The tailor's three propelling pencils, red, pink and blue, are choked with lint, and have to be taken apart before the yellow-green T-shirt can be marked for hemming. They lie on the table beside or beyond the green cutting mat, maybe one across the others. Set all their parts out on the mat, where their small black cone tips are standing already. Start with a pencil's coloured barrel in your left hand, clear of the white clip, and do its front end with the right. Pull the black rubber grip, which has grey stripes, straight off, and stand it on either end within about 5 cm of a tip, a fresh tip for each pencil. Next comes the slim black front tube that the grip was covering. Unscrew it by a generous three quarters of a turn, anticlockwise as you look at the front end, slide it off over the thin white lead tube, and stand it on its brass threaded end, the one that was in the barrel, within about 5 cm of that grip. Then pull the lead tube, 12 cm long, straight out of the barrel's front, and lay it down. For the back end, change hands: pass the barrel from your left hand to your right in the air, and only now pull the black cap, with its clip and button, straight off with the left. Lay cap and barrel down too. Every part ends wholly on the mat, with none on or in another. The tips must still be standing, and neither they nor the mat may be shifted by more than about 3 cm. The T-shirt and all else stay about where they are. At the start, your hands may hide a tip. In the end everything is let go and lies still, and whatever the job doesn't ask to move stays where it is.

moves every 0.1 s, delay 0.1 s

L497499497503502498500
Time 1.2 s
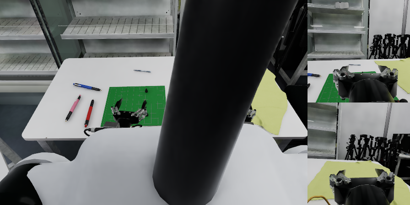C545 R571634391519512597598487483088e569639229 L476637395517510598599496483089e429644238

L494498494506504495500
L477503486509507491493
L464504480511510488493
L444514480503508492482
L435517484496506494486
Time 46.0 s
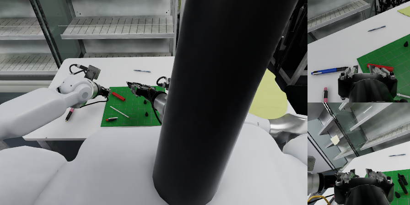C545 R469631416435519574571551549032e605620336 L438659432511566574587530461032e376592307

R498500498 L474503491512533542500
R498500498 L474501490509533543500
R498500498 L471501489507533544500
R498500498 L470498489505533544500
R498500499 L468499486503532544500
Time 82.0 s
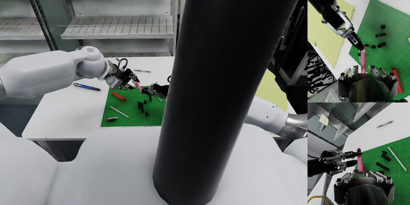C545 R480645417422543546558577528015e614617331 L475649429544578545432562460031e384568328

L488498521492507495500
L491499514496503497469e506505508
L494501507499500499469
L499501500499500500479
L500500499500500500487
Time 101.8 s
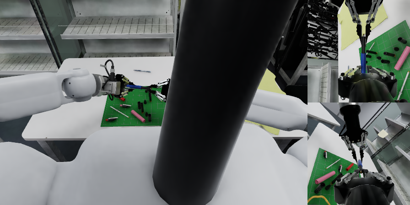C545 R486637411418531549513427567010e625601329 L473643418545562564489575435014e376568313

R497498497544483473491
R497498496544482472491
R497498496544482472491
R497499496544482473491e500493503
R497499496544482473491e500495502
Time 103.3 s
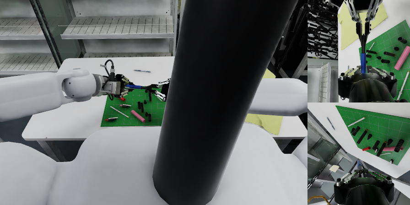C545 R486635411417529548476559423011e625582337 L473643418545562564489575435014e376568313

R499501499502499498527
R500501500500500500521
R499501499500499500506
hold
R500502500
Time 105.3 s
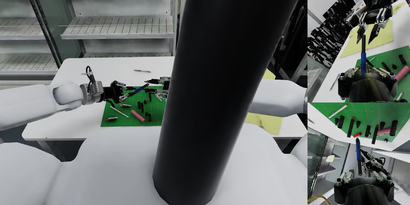C545 R484631411405511530474526407036e623588338 L477648417571545554523557421014e375574311

hold
hold
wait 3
R501500501500503500485
R502499502500505500485
R500499499500503501469
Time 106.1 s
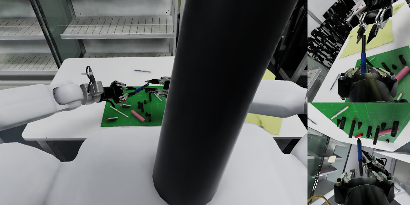C545 R485632412406511533471526408028e623588337 L477648417571545553523557421014e375574311

R499499498500500501476
R499499499500500500488
R499499500500500500491
R499499500500500500491
R500499500500500500491
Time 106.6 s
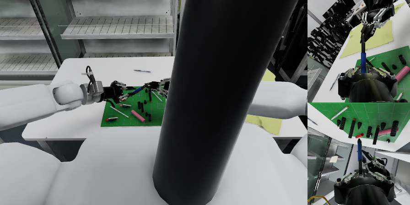C545 R485632411407511534470526408010e624588336 L477648417572545553523557421014e375575311

R501497498 L499500500
R503495497 L499501501
R508487493 L498503502
R513481490 L496505503
R515477487 L495506503
R515477487 L495506503
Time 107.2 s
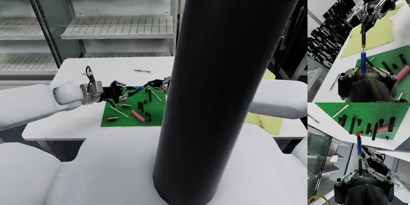C545 R490626409407511534469526408010e628585332 L476648417572545553523557421014e375575311

R513479488 L495506502
R511481489 L495506502
R505489493 L497505501
R501495498 L499503500
L500502499
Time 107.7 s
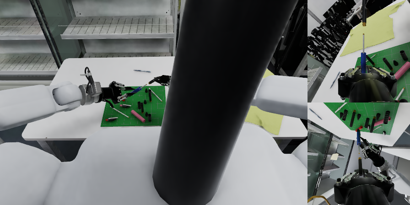C545 R495618404407511534469526408010e633581325 L475650419572545554523557421014e375575312

L500502499
L500502499
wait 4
R504508500496501496491
R508515500491502492491
R507529501486503486491
R502542501482504480491
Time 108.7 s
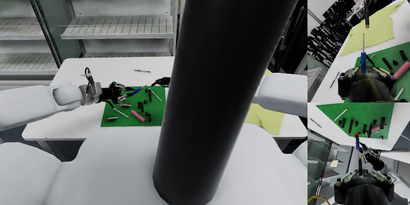C545 R498624405409523535469520407010e633579326 L475650418572545553523557421014e375575312

R493543498481505478491
R487540496481505478491
R485540494483504480491
R486540495486504481491e469502538
R492536498492503488491e477505525
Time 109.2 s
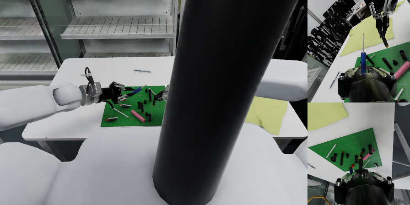C545 R494646403430566527465502406010e624576338 L475650418572545553523557421014e375575312

R494527500497501496491
R502525501
R500518500
R500511500e496495504
R500508500e496492505
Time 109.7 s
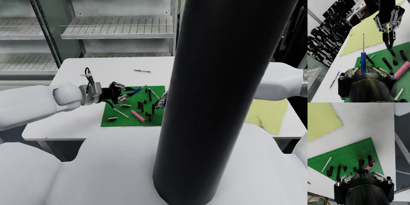C545 R493658402436573525463499407010e618578345 L475650418572545553523557421014e375575312

R500502501500500499518
R500501501500500499518
R500501501500500500514
hold
hold
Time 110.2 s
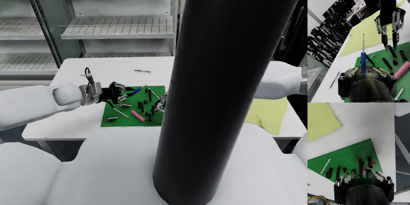C545 R492659402436573525463499407026e617576346 L475650418572545553523557421014e375575312

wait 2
R502496499
R504492498
R509483497495504503500 L499500500501500501490
R511476495490509506500
R509477497481518511500e513494486 L499499500503499502490
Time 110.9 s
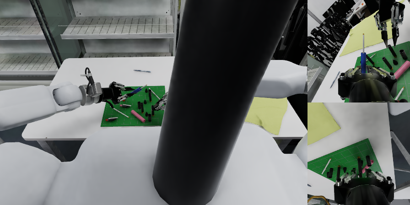C545 R495655401435573523459493409026e620575344 L475650418571545554522558422014e375575312

R506480497472525516500e511499487 L497498500506499504490
R505486499467529516500 L496498498508500507490
R504490501465532516500 L495497499510499509490
R499493499464532515500 L495494499511499509490
R499494500463532515500 L495494497511500509490
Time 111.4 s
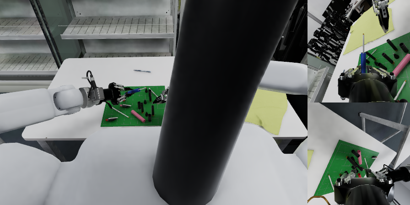C545 R496647399427566518434438459026e625576338 L472650419565546561516570430014e374575309

R497493501463531514500 L493494497511500510490
R497494502462532514500 L492494498511499511490
R494493502463533514500 L493494497511499511490
R493495501463533513500 L494494496511500511490
R490494499463532513500 L493495496511500512490
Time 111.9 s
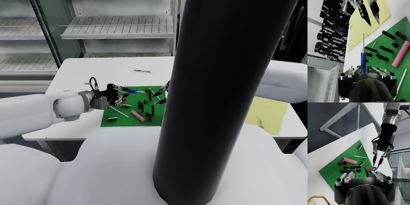C545 R493643399422560520455425549026e626580336 L468648418555545570501584445014e373573305

R489494500464532514500e499521496 L492494496511499512490
R486495500465533515500e498527495 L494495495511499512490
R484496499465534516500 L494495495510500512490
R483496500467533517500 L495496495509500512490
R482498502468533517500 L494496497509499512490
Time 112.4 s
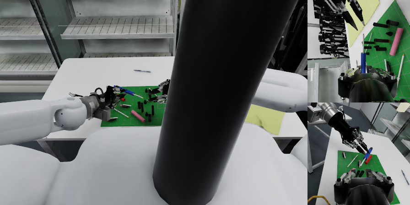C545 R487640401423556531519475595026e624591335 L464646416543543579481590461014e372573303

R479504504474527515500 L498497496508499510490
R477507505481521512500 L500498497506500508490e500505499
R479512508489512507500e483509515 L502499497503500504490e500505499
R480513509496504503500e485496519
R489509511 L500498500
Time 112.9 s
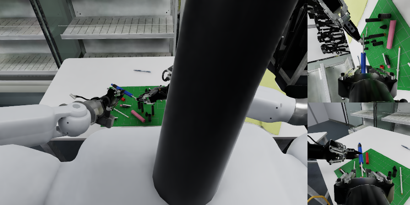C545 R476643404426554539555516582026e616603338 L462646415536541584469590469014e372574303

R493505506 L500497501
R497501504 L500497501
R499499502e500492505 L500498501
Re501492504
R501499502
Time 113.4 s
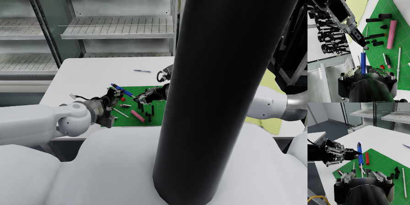C545 R473646406426554539555516582026e613602341 L462646415536541584469590469014e372574303

R501500501
R501499501
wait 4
R502500500500498500489
R503500501500497499489
R503501503500498499477
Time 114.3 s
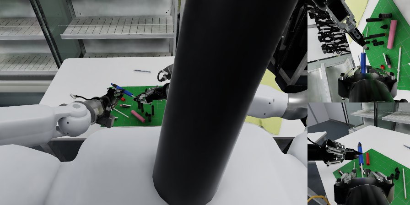C545 R474645406425554538554516583021e614601342 L462646415536541584469590470014e372574303

R501501501500499500482e501492503
R501501500500500500491e501493502
hold
hold
hold
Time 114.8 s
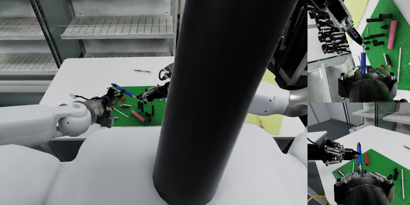C545 R474645406425554538553516583003e615598342 L462645415536541584469590470014e372574303

R501502499 L498500501
R502502498 L497500502
R507502495 L491499506
R510502493e510486496 L485498511
R512503491e511485495 L476497516
R512501491 L478496515
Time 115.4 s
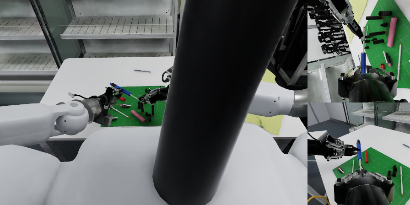C545 R477646405425555538553516583003e617596341 L459645417537541584469590470014e372573302

R510500492 L484497511
R508499493 L486498510
R504500495 L492499506
R500500498e501495501 L496499503
R498499499e500495502
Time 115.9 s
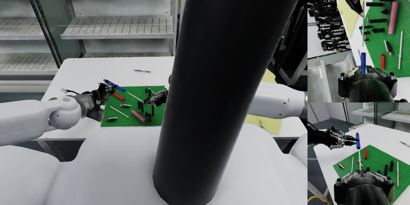C545 R482647402425555538554516583003e621593338 L453644421536541584469590470014e371573300

R499497500
R499497500
R499498500
hold
hold
hold
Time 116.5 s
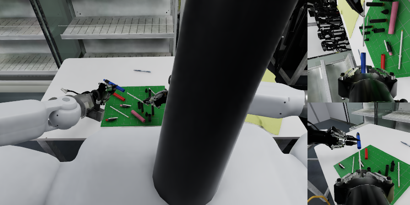C545 R482646402425555538553516583003e620593339 L453644421536541584469590470014e371573299

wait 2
R490506496501500497498
R480512492502500495498
R457519485502498492498
R444527486503499489498
R448532488503499491498
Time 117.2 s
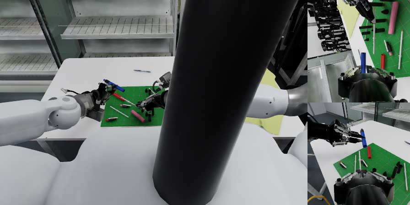C545 R471652399431560541555507583003e612596345 L453644421536541584469590470014e371573299

R465536493502500493498
R486534499501500495498e477502513
R495526498e490495508
R502516503
R499510500
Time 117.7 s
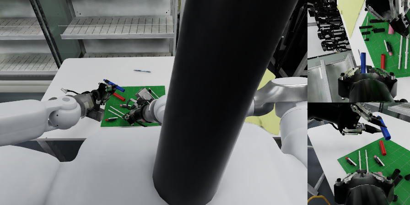C545 R458666396436564542555500584003e596600355 L453644421536541584469590470014e371573299

R499504500500500500516
R499503498499500500516
R499501498499500501512e498492504
Re498492504
hold
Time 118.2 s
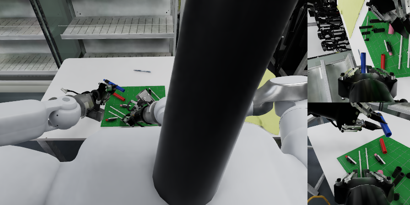C545 R459668396436564542555501583017e595600355 L453644421536541584469590470014e371573299

hold
hold
hold
hold
hold
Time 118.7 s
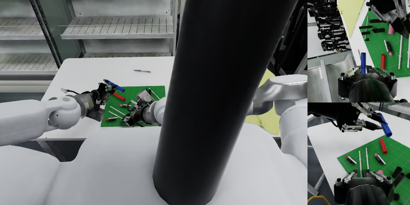C545 R458668396436564542555501584017e595599355 L453644421536541584469590470014e371573299

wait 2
R503494498
R506489496
R517475498503503501500 L504501498497501505490
R525464500505506502500 L509503496493502509490
R534456507508509505510 L527501491488505515490
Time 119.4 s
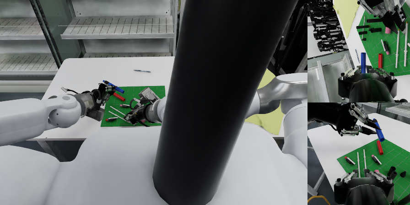C545 R463662396437563545558499582017e600597354 L453646420534546582464587466014e372572301

R540453513511511507510 L538503486483507521490
R534464518510510506513 L541497487484509520490
R521475517508508506508 L534496489485509517490
R504494520504505503505 L518497495491505510490
R492509520501502501500 L508495502498502503490e506499511
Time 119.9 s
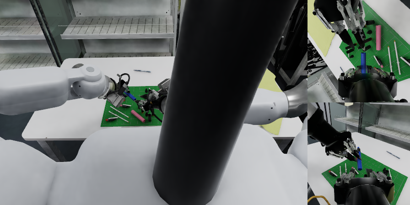C545 R477644404440548564570494571033e611594347 L467648414523577560436558449014e378565319

R489510516 Le500504501
R494508511 L501502499
R497504505 L500502499
R500502502e498506499
Re500506498
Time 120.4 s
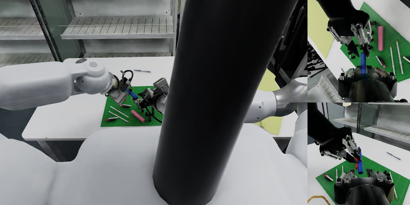C545 R473647410440547565571494570033e607596349 L468647414522578559435557449014e380564321

hold
hold
hold
hold
hold
hold
